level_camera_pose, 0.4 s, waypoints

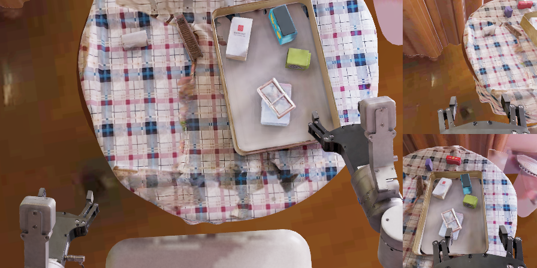R 227 973 221, -16 57 81, 98 -2 21, 70. L -221 988 85, 3 59 81, 100 1 -5, 70. Camera 1164, 0 98 19, 100 0 0
R557743305484557581598498521070 L445747271503559581600501495070

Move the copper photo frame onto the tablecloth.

R551752308473559576594499534066
